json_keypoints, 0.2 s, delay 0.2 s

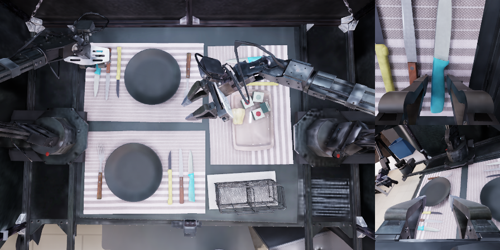R 69 4 259, -41 84 -36, 86 23 -45, 38. L 268 346 15, 7 0 -100, 0 100 0, 27. Camera -9 -6 863, 6 2 -100, 1 -100 -1
{"right": {"points": [117.6, -96.2, 302.1, 43.5, -2.3, 271.6, 93.6, 10.9, 245.6]}, "left": {"points": [259.9, 345.6, 134.4, 268.0, 369.4, 14.7, 268.1, 322.3, 14.6]}}

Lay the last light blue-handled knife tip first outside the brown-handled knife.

{"right": {"points": [117.5, -96.2, 302.4, 43.1, -2.4, 271.9, 93.9, 11.0, 245.6]}, "left": {"points": [259.5, 345.7, 165.5, 270.5, 368.6, 45.8, 270.7, 320.9, 46.2]}}
